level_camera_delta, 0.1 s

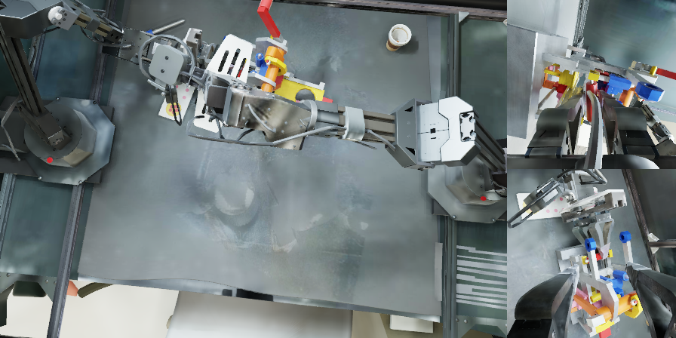R -60 667 300, -21 79 57, 40 -46 79, 48. L -31 803 372, 96 2 -28, 9 -97 24, 12. Camera 919, 1 98 19, 100 -1 0

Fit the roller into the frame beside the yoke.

R500500500500500500501 L500502503510499497495
